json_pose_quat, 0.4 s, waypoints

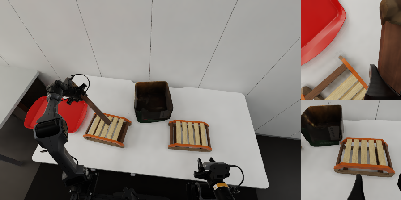R 109 -280 273, 85 12 -51, 12 -99 -3, 50. L 434 400 213, 39 -19 -90, 68 -60 42, 27. Camera -87 -25 1022, 56 2 -83, 9 -100 3
{"right": {"position": [0.109, -0.280, 0.273], "rotation": [0.043, -0.867, -0.042, -0.495], "gripper": 0.050}, "left": {"position": [0.434, 0.400, 0.213], "rotation": [0.173, 0.883, 0.414, 0.138], "gripper": 0.027}}

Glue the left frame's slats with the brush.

{"right": {"position": [0.214, -0.211, 0.316], "rotation": [0.171, -0.825, -0.080, -0.532]}, "left": {"position": [0.477, 0.273, 0.259], "rotation": [0.340, 0.750, 0.562, 0.072], "gripper": 0.000}}
